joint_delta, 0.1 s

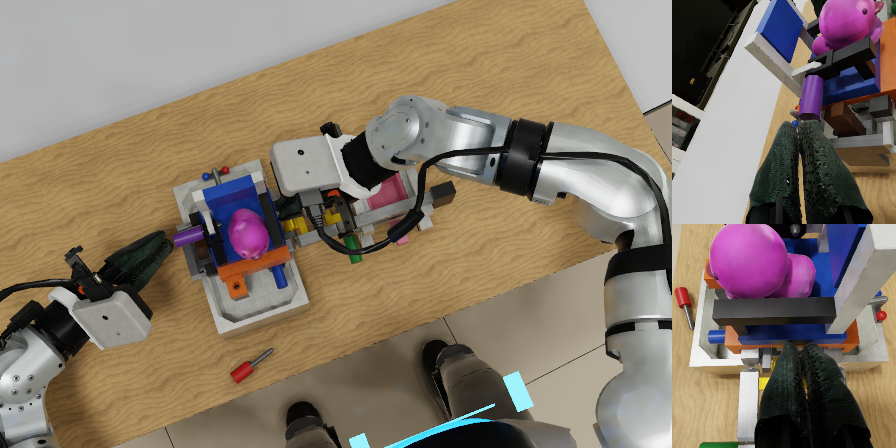R joints -77 -40 72 17 61 27 42, 323 34 132, 5 75 -66, 100 -8 -2, 0. L joints -37 73 -39 29 -38 -46 -54, 329 166 158, 46 -85 -26, -71 -18 -68, 0. Camera 85 78 951, 24 -10 -97, -38 -92 0

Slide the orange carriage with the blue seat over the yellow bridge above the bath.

R501499496493503498494500 L504506493463519523531500
